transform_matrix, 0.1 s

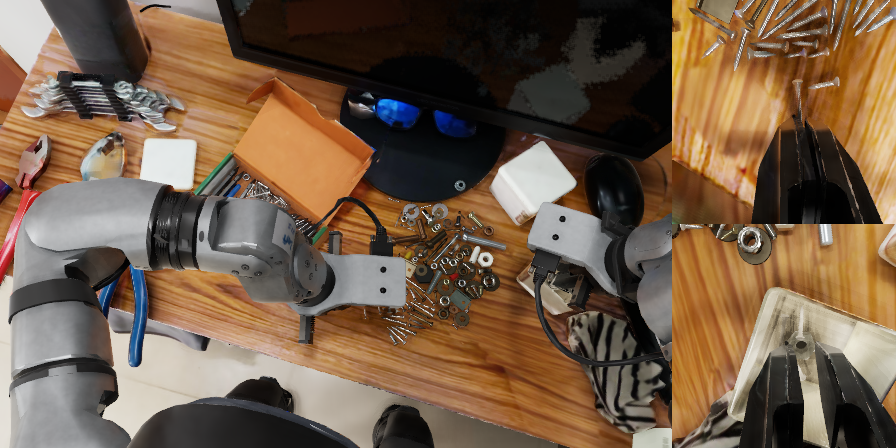R 300 -204 38, 1 25 -97, 99 -16 -3, 12. L 213 16 13, 8 -33 -94, -97 -25 0, 2. Camera 110 -4 669, 27 8 -96, 28 -96 0
right matrix: 0.161 0.987 0.009 0.300 0.956 -0.158 0.246 -0.204 0.244 -0.030 -0.969 0.038; gripper: 0.012
left matrix: 0.231 -0.969 0.083 0.213 -0.911 -0.245 -0.332 0.016 0.343 0.001 -0.939 0.013; gripper: 0.002

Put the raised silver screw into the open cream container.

right matrix: 0.157 0.987 0.020 0.298 0.951 -0.157 0.266 -0.201 0.266 -0.023 -0.964 0.080; gripper: 0.011
left matrix: 0.189 -0.980 0.061 0.210 -0.897 -0.198 -0.395 0.013 0.399 0.020 -0.917 0.040; gripper: 0.000
